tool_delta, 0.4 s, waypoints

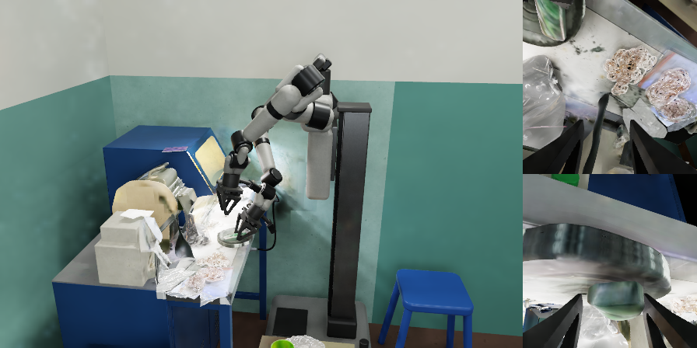R -85 803 1543, -59 80 -12, 22 2 -98, 48. L -123 656 1443, -19 98 -7, 37 0 -93, 37. Camera 834, 0 34 94, 100 0 0

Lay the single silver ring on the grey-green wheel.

R497500500499500502501 L500500500500500500502
